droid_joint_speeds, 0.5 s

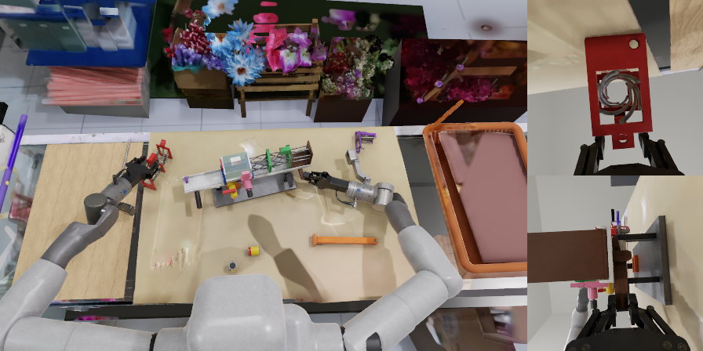R joints 58 57 -88 -64 128 51 54, 497 -188 68, 32 95 -1, 1 -2 -100, 15. L joints -104 80 120 -101 91 -14 0, 556 322 96, 80 -31 -51, 37 93 1, 42. Camera 41 -40 1125, 40 -1 -92, -3 -100 -1

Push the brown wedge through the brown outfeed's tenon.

[0.00, -0.01, 0.00, 0.02, -0.01, 0.02, 0.01, 1.00, 0.00, 0.00, 0.00, 0.00, 0.00, 0.00, 0.00, 0.41]
